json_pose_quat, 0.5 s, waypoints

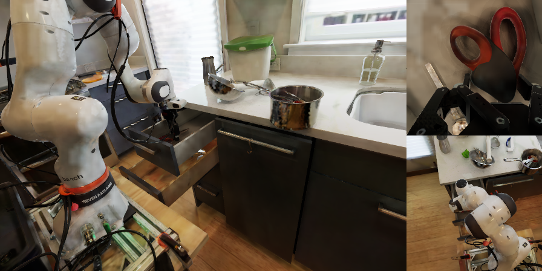R 456 172 -143, -3 -1 -100, 43 90 -2, 68. Camera -87 -569 366, 62 61 -50, 64 -76 -13
{"arm": {"position": [0.456, 0.172, -0.143], "rotation": [0.013, -0.218, -0.976, 0.009], "gripper": 0.068}}

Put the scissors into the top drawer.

{"arm": {"position": [0.455, 0.170, -0.146], "rotation": [0.006, -0.218, -0.976, 0.003], "gripper": 0.028}}
